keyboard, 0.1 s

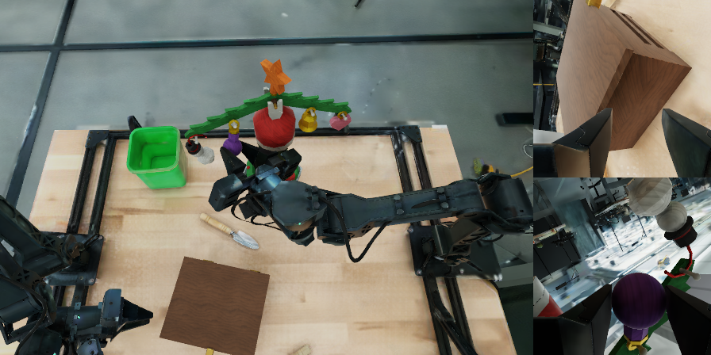R -53 512 284, -63 3 78, -72 -42 -56, 35. L -248 743 1, 87 48 5, -45 84 -30, 32. Camera 843, 1 91 41, 100 -1 0

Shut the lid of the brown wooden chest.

R> x5
